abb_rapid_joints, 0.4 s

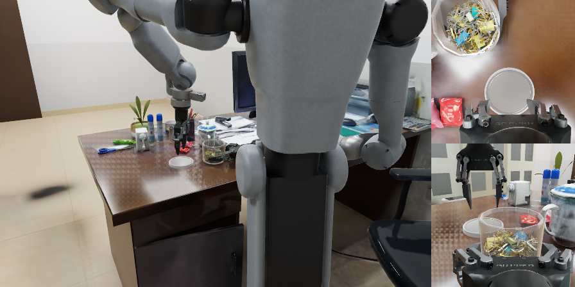R joints -62 79 -6 78 2 3 -37, 418 163 24, 34 91 -24, 94 -35 0, 90. L joints 138 42 -62 -104 -23 23 44, 403 287 57, 2 5 -100, -93 37 0, 60. Camera -690 288 498, 93 -12 -36, -13 -99 0
T_ROB_R: MoveAbsJ [-61.8,78.8,-6.2,78.2,2.5,3.3,-37.2], vmax, fine, tool0;
T_ROB_R: g_MoveTo 90.3;
T_ROB_L: MoveAbsJ [138.0,42.2,-62.1,-104.4,-22.6,23.4,43.6], vmax, fine, tool0;
T_ROB_L: g_MoveTo 60.4;

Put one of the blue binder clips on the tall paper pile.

T_ROB_R: g_MoveTo 49.4;
T_ROB_L: MoveAbsJ [131.1,54.2,-62.3,-114.4,-12.8,26.0,46.9], vmax, fine, tool0;
T_ROB_L: g_MoveTo 25.3;
